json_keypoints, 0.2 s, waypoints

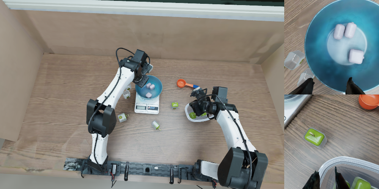R 338 -223 143, 45 39 -80, 57 -82 -8, 16. L 450 68 178, 29 -16 -94, -56 -83 -3, 35. Camera -18 32 928, 46 3 -89, 5 -100 0
{"right": {"points": [284.4, -269.5, 239.6, 328.0, -208.0, 144.5, 348.7, -237.4, 141.8]}, "left": {"points": [415.5, 87.0, 291.3, 434.7, 45.0, 177.2, 465.3, 90.4, 178.7]}}

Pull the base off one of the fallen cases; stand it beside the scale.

{"right": {"points": [298.9, -245.3, 248.3, 329.9, -167.0, 160.4, 360.5, -194.0, 156.7]}, "left": {"points": [392.8, 101.4, 299.4, 399.2, 64.2, 181.5, 439.8, 109.1, 185.1]}}
